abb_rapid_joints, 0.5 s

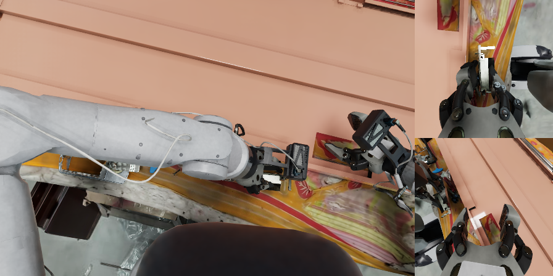R joints -85 -34 100 -118 -18 -35 55, 413 -223 176, 49 71 -52, 83 -55 3, 73. L joints 158 72 -152 -107 -3 -6 -28, 310 -98 103, -2 -57 -82, -100 1 1, 22. Camera 190 25 903, 23 3 -97, 13 -99 0
T_ROB_R: MoveAbsJ [-84.7,-34.4,99.6,-118.5,-17.5,-35.1,55.2], vmax, fine, tool0;
T_ROB_R: g_MoveTo 73.0;
T_ROB_L: MoveAbsJ [157.6,71.7,-152.2,-107.2,-3.0,-6.3,-27.5], vmax, fine, tool0;
T_ROB_L: g_MoveTo 22.0;

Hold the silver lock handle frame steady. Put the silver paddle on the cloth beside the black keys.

T_ROB_R: MoveAbsJ [-90.0,-32.0,109.5,-111.7,-12.3,-40.7,56.4], vmax, fine, tool0;
T_ROB_R: g_MoveTo 74.6;
T_ROB_L: MoveAbsJ [160.2,84.6,-150.8,-96.5,-7.7,-5.5,-24.9], vmax, fine, tool0;
T_ROB_L: g_MoveTo 0.0;
